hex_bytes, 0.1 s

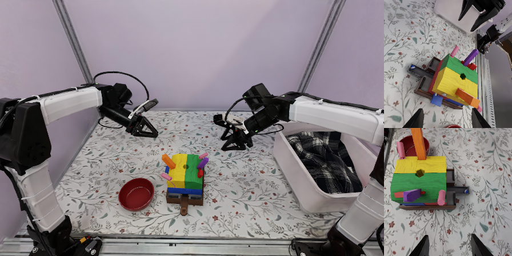R 113 457 461, -69 72 8, 8 -3 100, 49. L -140 439 493, 85 50 -17, 17 -55 -82, 55. Camera 649, 0 64 77, 100 1 0

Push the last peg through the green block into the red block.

8007FD7F980080080077C8008008008008008006B0
